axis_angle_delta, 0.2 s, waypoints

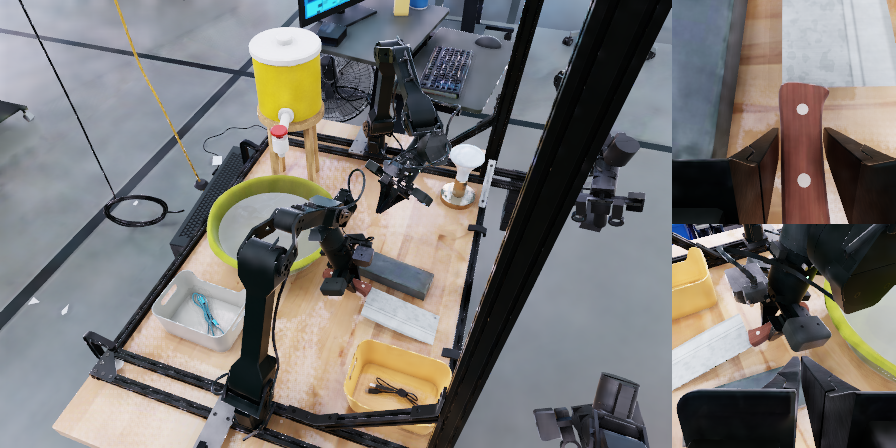R -124 -28 189, 35 70 -62, 90 -44 1, 0. L -103 104 52, -40 1 -92, 0 100 1, 27. Camera -287 757 971, 23 -65 -72, -95 -33 -1

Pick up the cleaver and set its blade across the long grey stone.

right position: 0.0 0.0 0.0
left position: 0.0 -0.1 2.4; rotation: -0.03 1.00 -0.09 11.9; gripper: 2.1
